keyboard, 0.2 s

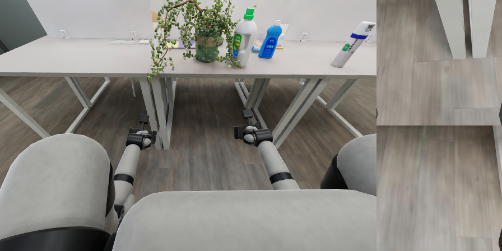R 315 582 537, 10 64 76, 98 -19 4, 89. L -237 615 523, -13 67 73, 98 20 -1, 89. Base. Camera 356, 1 72 70, 100 -1 0

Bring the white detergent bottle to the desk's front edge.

R> a4 r26 w2 i2 j1 x1
